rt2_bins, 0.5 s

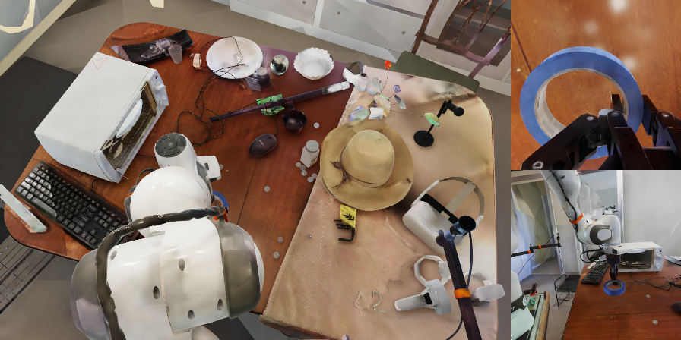R 471 76 100, 2 -2 -100, 51 86 -1, 19. Camera 49 -91 1114, 46 -1 -89, -1 -100 0

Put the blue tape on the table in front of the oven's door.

0 156 117 104 128 129 128 255
